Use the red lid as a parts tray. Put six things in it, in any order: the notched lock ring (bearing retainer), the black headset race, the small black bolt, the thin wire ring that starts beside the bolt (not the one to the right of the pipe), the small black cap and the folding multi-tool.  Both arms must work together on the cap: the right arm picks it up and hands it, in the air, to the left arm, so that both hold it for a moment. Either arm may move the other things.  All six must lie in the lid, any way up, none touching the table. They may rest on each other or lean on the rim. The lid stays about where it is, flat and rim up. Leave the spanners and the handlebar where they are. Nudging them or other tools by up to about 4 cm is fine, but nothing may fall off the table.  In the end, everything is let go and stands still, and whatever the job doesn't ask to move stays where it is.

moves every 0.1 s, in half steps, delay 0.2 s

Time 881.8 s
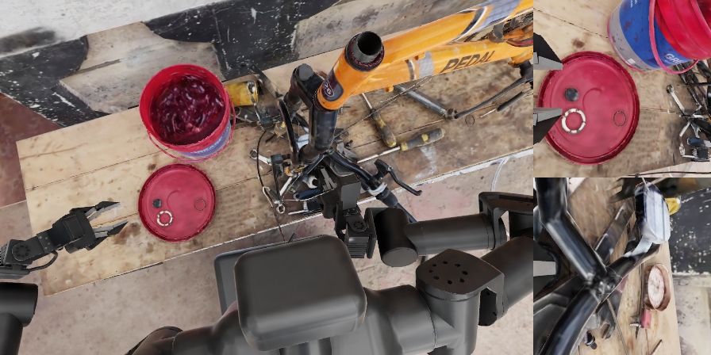C580 R536738294478558579597507521000e629680251 L412716266560569540541517410037e390655162

R495504510
R496500506
R499500496
R503500489
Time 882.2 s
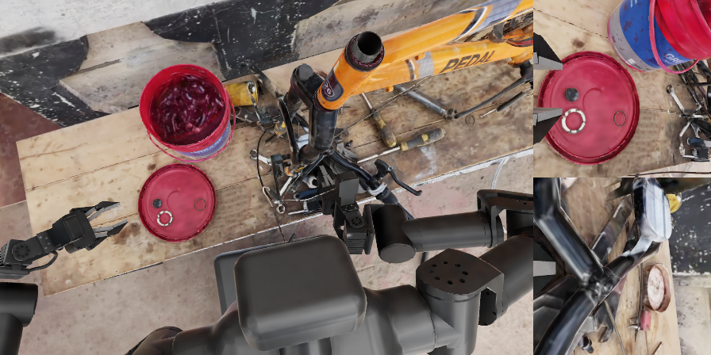C580 R535739296478557579597507521000e628681252 L412716266560569540541517410037e390655162

R503500489
R504502488
R506502487e505504484
R508502487e505504484
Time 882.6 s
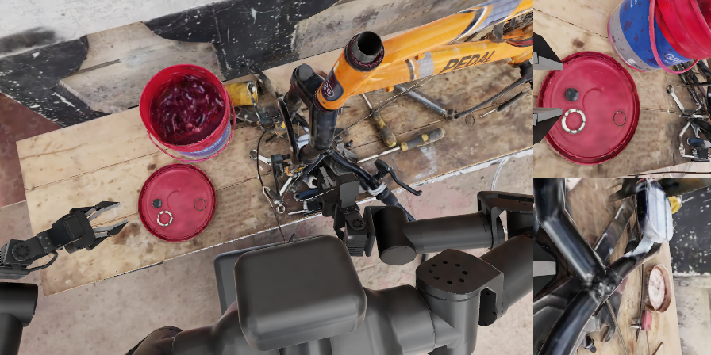C580 R535739295478557579597507522000e628681251 L412716266560569540541517410037e390655162

R506502487
R504502488
R503502489
R503502491
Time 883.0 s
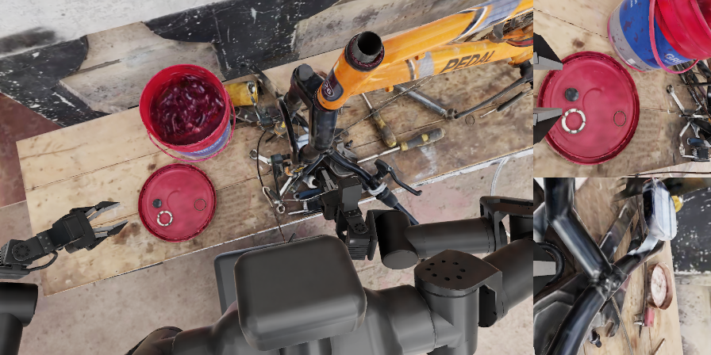C580 R537739293478557579597507521000e629681249 L412716266560569540541517410037e390655162

R504492494
R503486497
R500484500
R499482503
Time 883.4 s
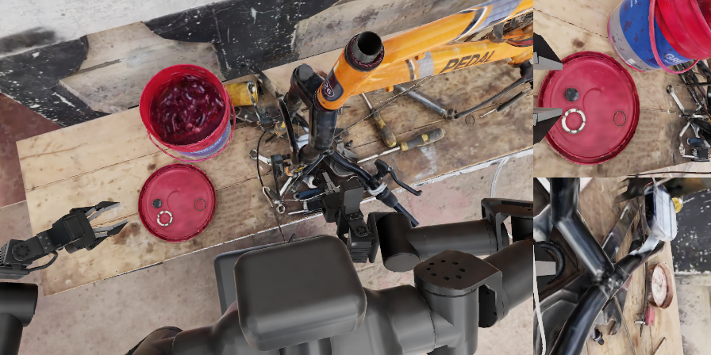C580 R537739291478557579597508522000e630680248 L412716266560569540541517410037e390655162

R501488502501500497540
R501496502501500497540
R501500502500500500540
R500498500500500500527
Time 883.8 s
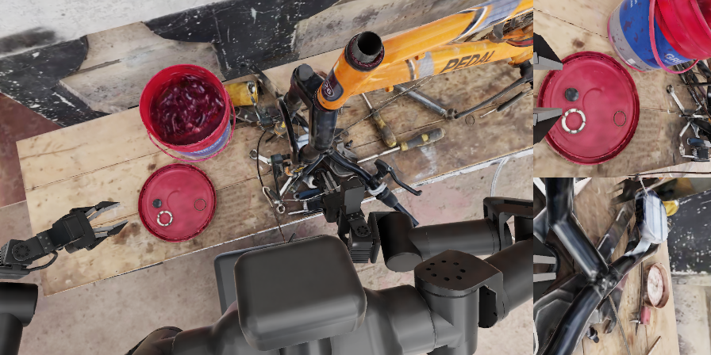C580 R537736291478557579597507522009e631679248 L412716266560569540541517410037e390655162

R501498502500500500515
R500500500500500500506
R500500500
hold
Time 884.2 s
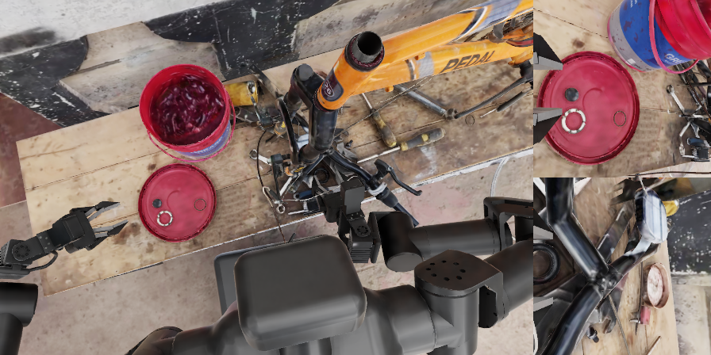C580 R537736291478557579597507522055e631679248 L412716266560569540541517410037e390655162

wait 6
R496502501502502506495
R492504503503502509495
R492508501501500510500
R494508500501500508500
R498508501
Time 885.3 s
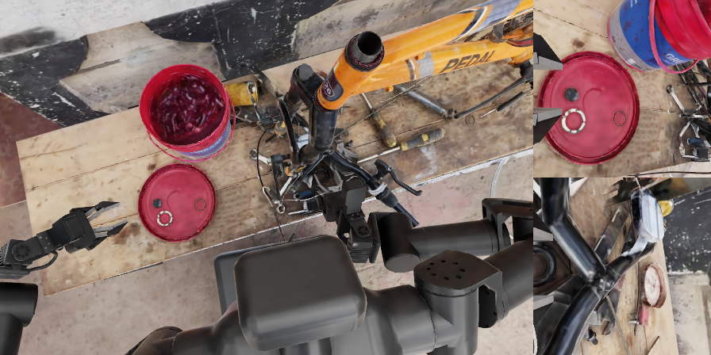C580 R536736292476555580597511521051e630680248 L412716266560569540541517410037e390655162

R499508503
R497508505
R497508505
R496506506
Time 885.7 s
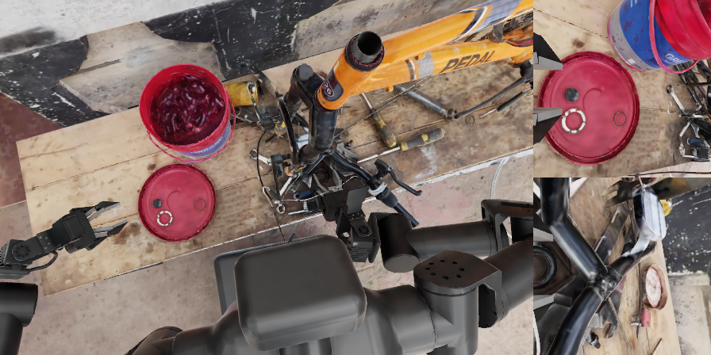C580 R536737292475554580597513521051e630681248 L412716266560569540541517410037e390655162

R496506506
R496506506
R497504505
R497502505
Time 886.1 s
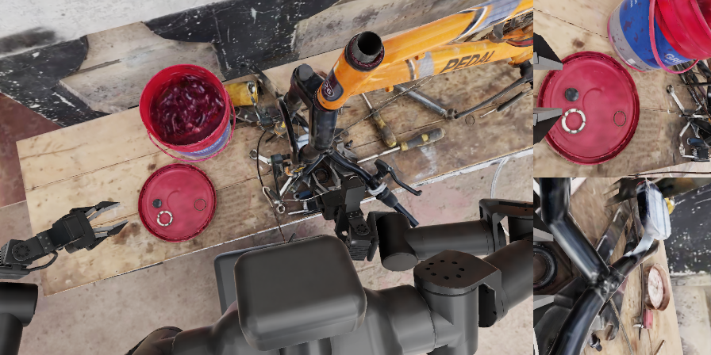C580 R535739293475554580597513521051e629682248 L412716266560569540541517410037e390655162

hold
hold
hold
hold
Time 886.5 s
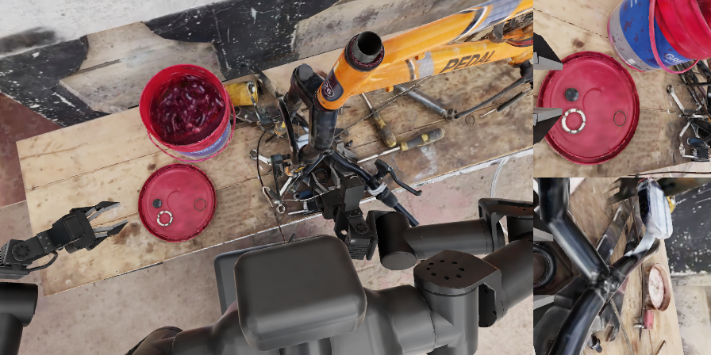C580 R535740294475554580597513521051e629682248 L412716266560569540541517410037e390655162

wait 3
R501500502
R501500502500500500460
R501500502500500500460
R500500500500500500460
R500500500500500500460
R500500500500500500460
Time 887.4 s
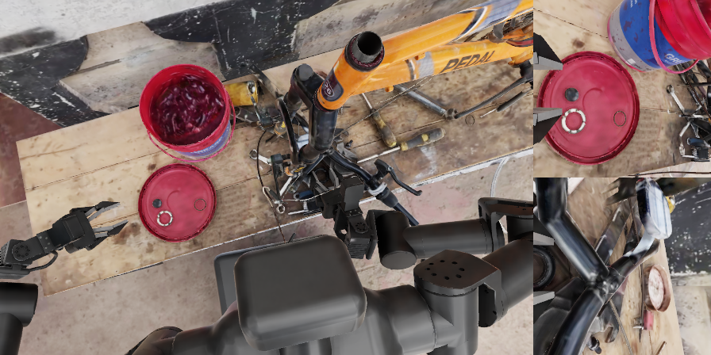C580 R535740294475554580597514521044e629682248 L412716266560569540541517410037e390655162

R503488495
R505478490
R506474487
R507476483
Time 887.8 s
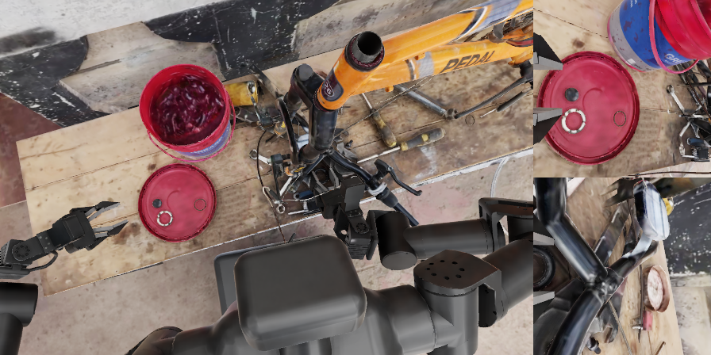C580 R535738294475554580597514521044e629681248 L412716266560569540541517410037e390655162

R508478480
R510482478
R509482476
R507488483
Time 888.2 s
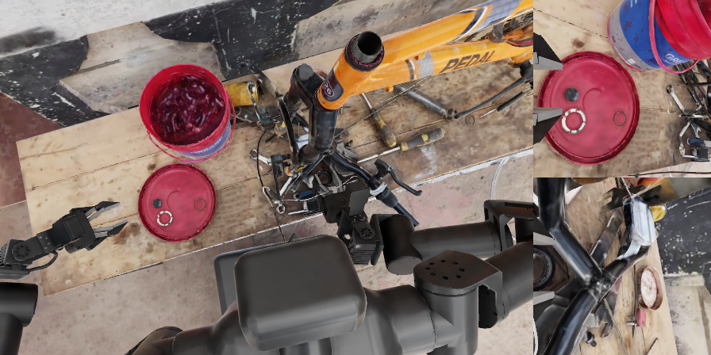C580 R536734291475554580597514521044e631679247 L412716266560569540541517410037e390655162

R505496490
R505500496
R503500497
hold
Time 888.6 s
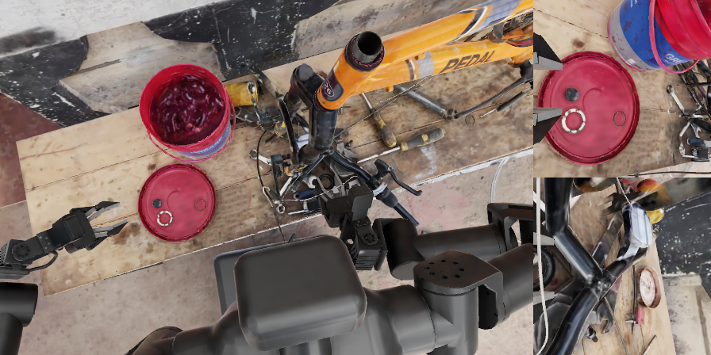C580 R537731288474554580597514521044e632678246 L412716266560569540541517410037e390655162

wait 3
R497500497500496500490e502496499
R480500492496486501490e504488505
R460496482490474501490e506478511
R448490469486464503490e506470513
R438484453482456508490e510462511
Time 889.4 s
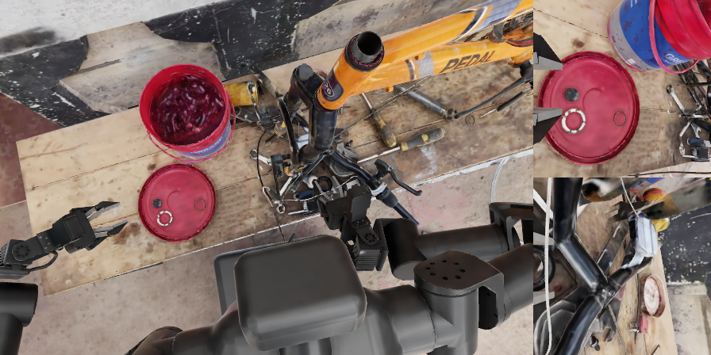C580 R535731287471555578596515525044e633676246 L412716266560569540541517410037e390655162

R438480434478452509490e511458509
R444472420476452510490e511458507
R451466409473454513490e511460503
R460460406473458515490e509464497
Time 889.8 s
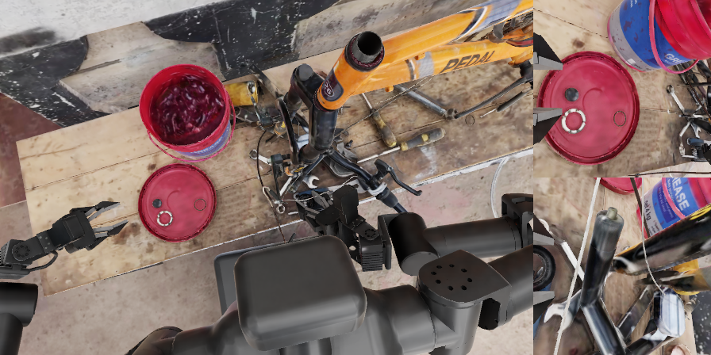C580 R521729273443565551580527554044e635669248 L412716266560569540541517410037e390655162

R471458413477464512490e509470495
R481464430480474511490e507478496
R489476460490484508490e505486496
R497490486497494503490e501494497
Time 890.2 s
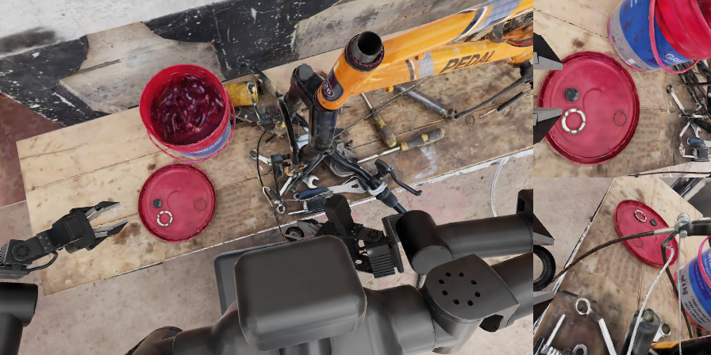C580 R513722253427566518558546567044e637662248 L412716266560569540541517410037e390655162

R499496498
hold
hold
hold
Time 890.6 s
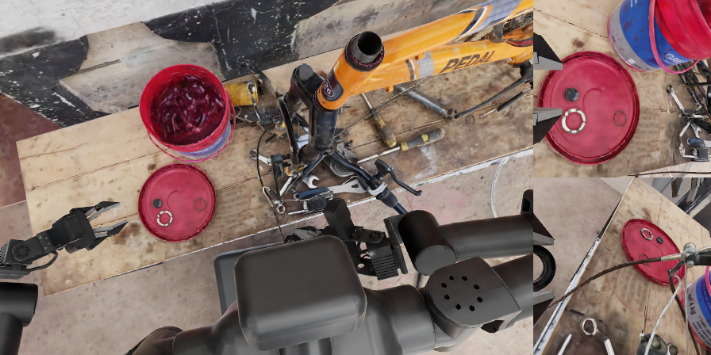C580 R513720249425564513554550568044e637661248 L412716266560569540541517410037e390655162

R496502499502498499490e496504508
R488512496504492499490e489516518
R478524490510482499490e479532532
R466536486515474499490e468548542
R449542481518470503490e455566549
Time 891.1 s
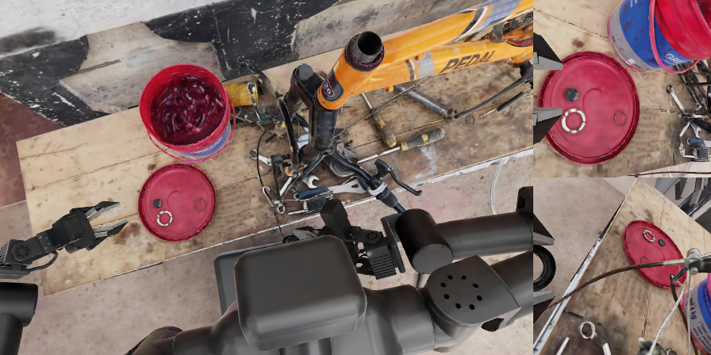C580 R511722249424564511551547572044e635663250 L412716266560569540541517410037e390655162

R432542480521470506490e442584547
R414538482524474509490e428600537
R394532487523478513490e416614521
R380522493521484514490e405622500
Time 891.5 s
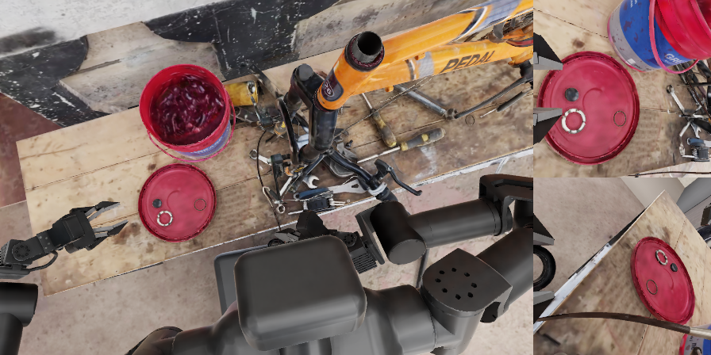C580 R500730246421562506534535587044e625677259 L412716266560569540541517410037e390655162

R370512503520494516490e396622478
R367500517516506518490e391616456
R373496525511514513490e389606438
R384494538506520511490e390590423
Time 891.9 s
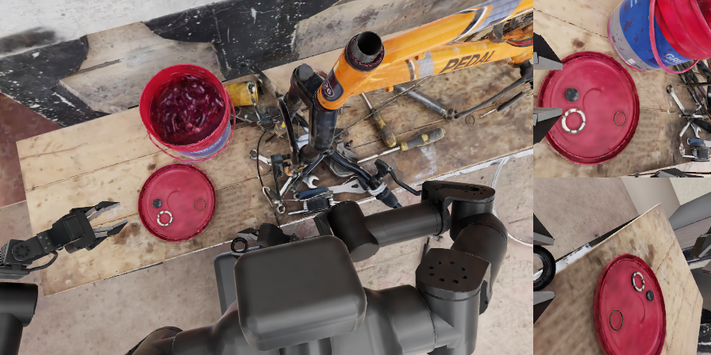C580 R476734247415552509523521595044e606700258 L412716266560569540541517410037e390655162

R401496545501524508490e396574414
R423504547495526504490e406556413
R442510542491526499490e416540418
R459514535489524497490e431526430
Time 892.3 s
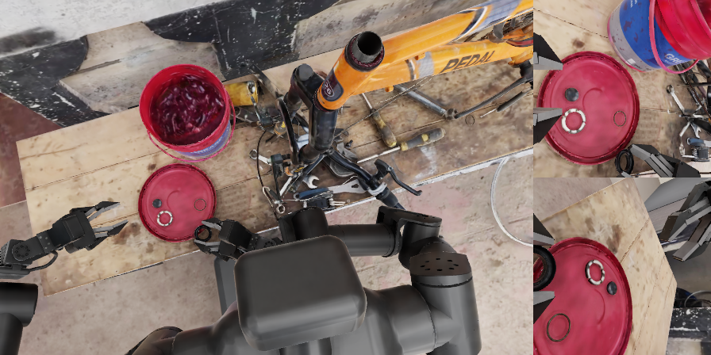C580 R456734255414546522533517593044e587717246 L412716266560569540541517410037e390655162

R475514525491518499490e449514447
R488512515493510498490e470508468
R495506504496504499490e487502485
hold
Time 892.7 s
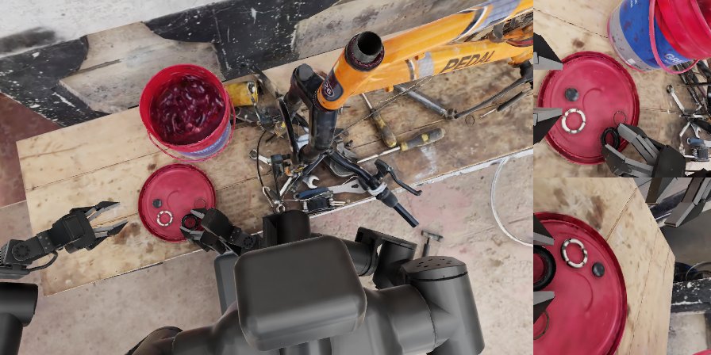C580 R447737263419549534548521585044e573722232 L412716266560569540541517410037e390655162

hold
hold
hold
R498500501500500500516
R499500503500500500516
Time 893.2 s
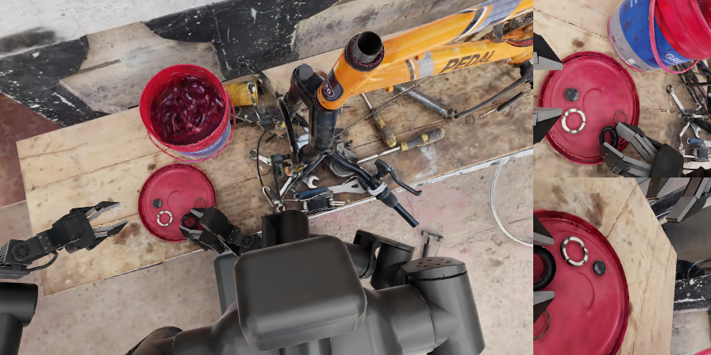C580 R446737263420549534549522584044e572723230 L412716266560569540541517410037e390655162

R501498502500500500514
hold
hold
hold
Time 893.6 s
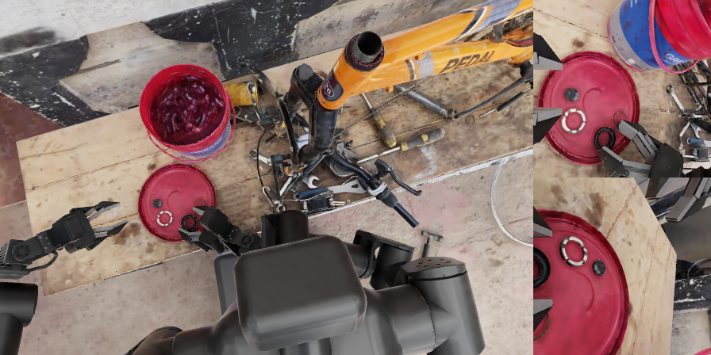C580 R446737263420549534549522584058e571723230 L412716266560569540541517410037e390655162

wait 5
R504490499
R508478497
R508472497
R506478498
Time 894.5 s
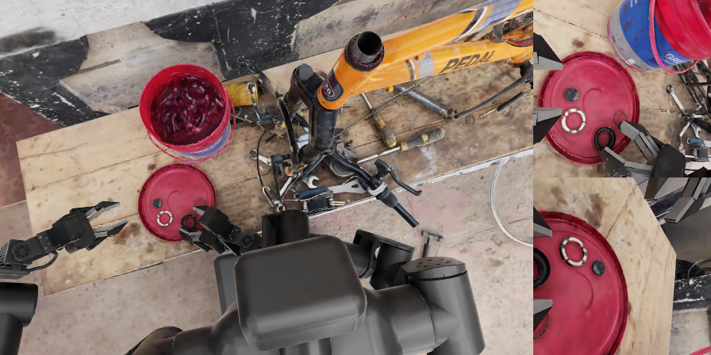C580 R446736263420550534549522584058e571723230 L412716266560569540541517410037e390655162

R504484499500500500471e504498520
R503488497500500500471e506496523
R503492501502500499481
hold
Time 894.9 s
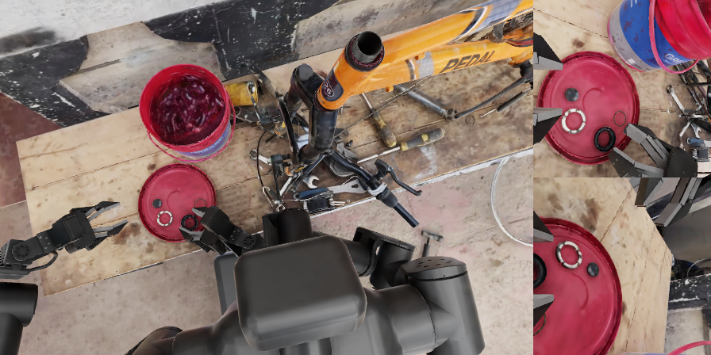C580 R448732263420550534550523584050e571723232 L412716266560569540541517410037e390655162

hold
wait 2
R503502495e507500502
R511502488503494501500e521496514
R522504478507488502500e545490527
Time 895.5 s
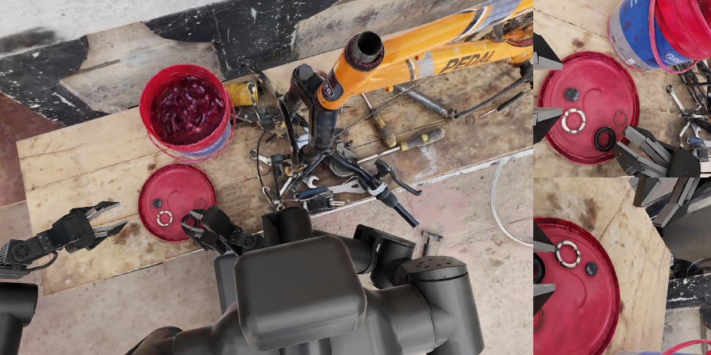C580 R448731263420550534550522584031e573722234 L412716266560569540541517410037e390655162

R537508471509484501500e564482542
R552514460508480499500e581472553
R570520458508478497500e595458559
R587524457503478497500e606442560
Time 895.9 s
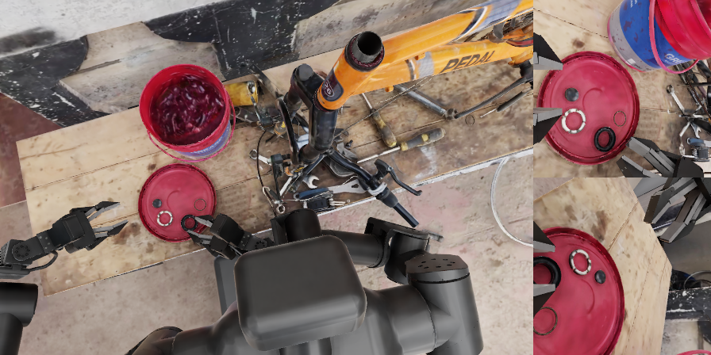C580 R454731258417547529542519589031e582719240 L412716266560569540541517410037e390655162

R603526460500480494500e613426555
R617524465495484491500e614412546
R624516474491490490500e614398534
R626506486487498492500e607388519
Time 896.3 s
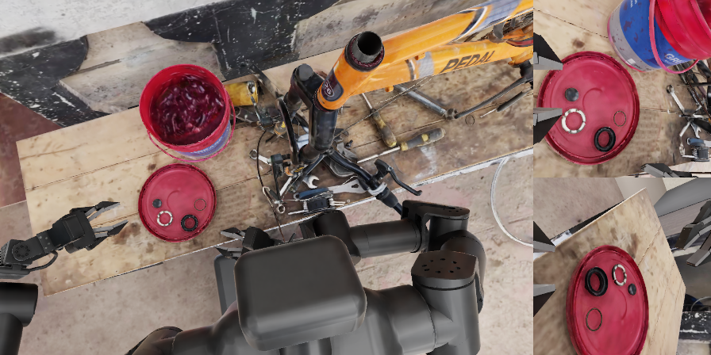C580 R469735250414548519530517594031e601709250 L412716266560569540541517410037e390655162

R618494495485504492500e600384503
R609484506485512494500e588384486
R595472513484518497500e575390471
R582466517485520499500e563400460
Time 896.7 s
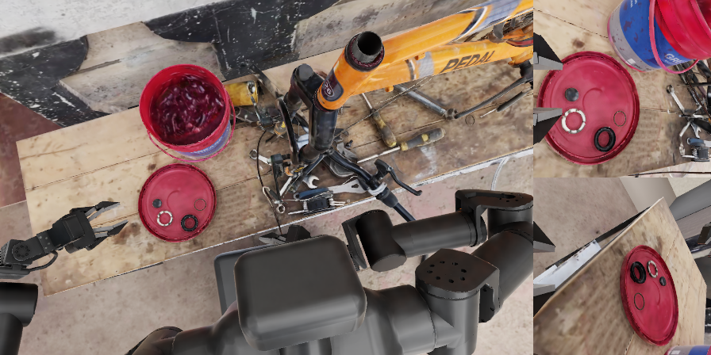C580 R493736246416554511529525592031e623688254 L412716266560569540541517410037e390655162

R564462523488522502500e549414456
R549466522490520501500e535432459
R533472518494516502500e522452465
R519482513497510503500e514472479
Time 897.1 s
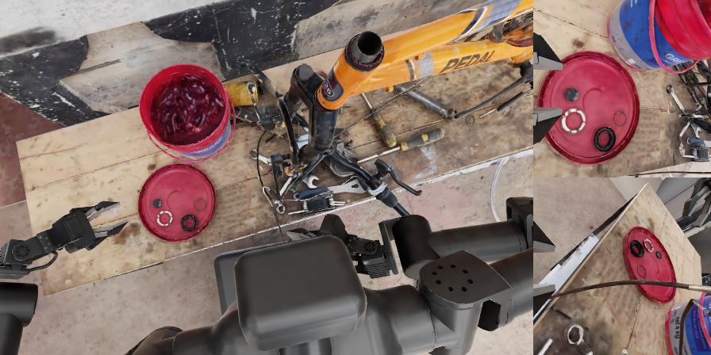C580 R511728249419555518542536583031e636667246 L412716266560569540541517410037e390655162

R509494503e505488490
hold
hold
hold
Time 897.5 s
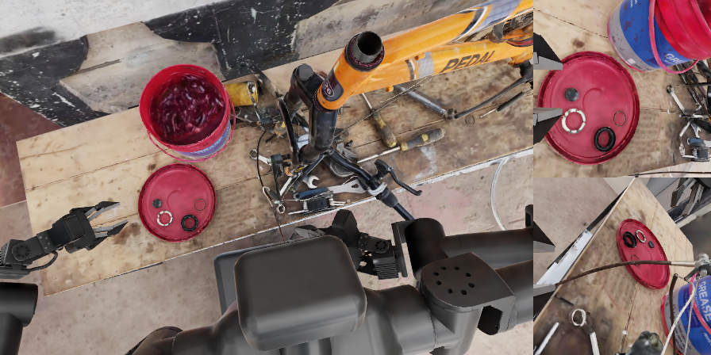C580 R514725251419555521547538580031e639661242 L412716266560569540541517410037e390655162

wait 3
R502502506499502498500e500498500
R513504519500506494500e501492497
R528508539498514488500e506482492
R542510556497520484500e508474485
